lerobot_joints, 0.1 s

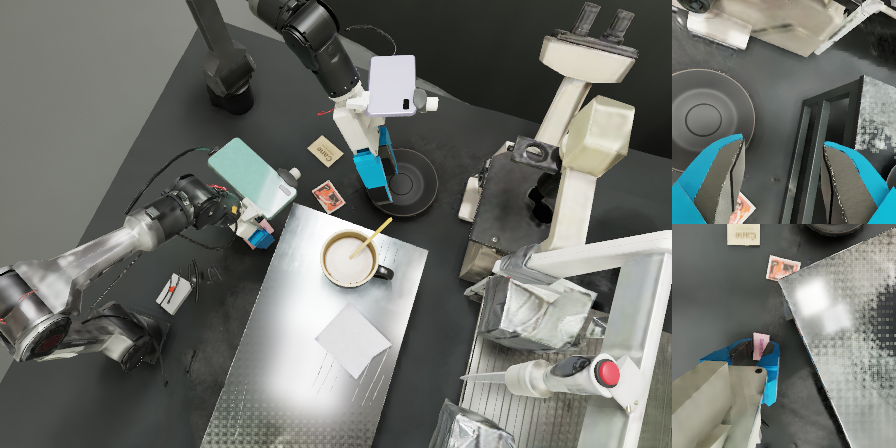R joints 65 81 -50 -3 44 140, 146 -16 22, 12 19 -98, 85 -53 0, 30. L joints -24 82 -81 5 57 94, 377 92 173, 51 -25 -82, 13 -92 36, 59. Camera 372 -244 1014, -7 27 -96, 96 26 0
{"right_j1.pos": 64.8, "right_j2.pos": 81.1, "right_j3.pos": -49.5, "right_j4.pos": -2.9, "right_j5.pos": 44.2, "right_j6.pos": 139.7, "right_grip.pos": 21, "left_j1.pos": -24.3, "left_j2.pos": 81.9, "left_j3.pos": -81.2, "left_j4.pos": 5.2, "left_j5.pos": 57.4, "left_j6.pos": 93.7, "left_grip.pos": 40}

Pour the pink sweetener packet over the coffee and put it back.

{"right_j1.pos": 64.8, "right_j2.pos": 81.6, "right_j3.pos": -49.2, "right_j4.pos": -2.4, "right_j5.pos": 44.5, "right_j6.pos": 139.3, "right_grip.pos": 19, "left_j1.pos": -24.3, "left_j2.pos": 81.9, "left_j3.pos": -81.2, "left_j4.pos": 5.2, "left_j5.pos": 57.4, "left_j6.pos": 93.7, "left_grip.pos": 40}
